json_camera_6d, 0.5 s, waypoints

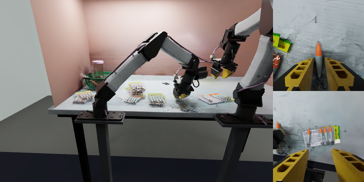R 489 -83 776, -4 83 55, 98 -7 18, 55. L 265 36 823, -9 69 72, 98 -5 18, 27. Camera 329, 0 -94 -33
{"right": {"position": [0.489, -0.083, 0.776], "rotation": [-0.187, -0.546, 0.816, 0.982, -0.070, 0.178], "gripper": 0.055}, "left": {"position": [0.265, 0.036, 0.823], "rotation": [-0.157, -0.722, 0.674, 0.983, -0.050, 0.176], "gripper": 0.027}}

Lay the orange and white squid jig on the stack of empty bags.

{"right": {"position": [0.489, -0.083, 0.776], "rotation": [-0.187, -0.546, 0.816, 0.982, -0.070, 0.178], "gripper": 0.036}, "left": {"position": [0.265, 0.004, 0.814], "rotation": [-0.156, -0.724, 0.672, 0.983, -0.048, 0.177], "gripper": 0.027}}
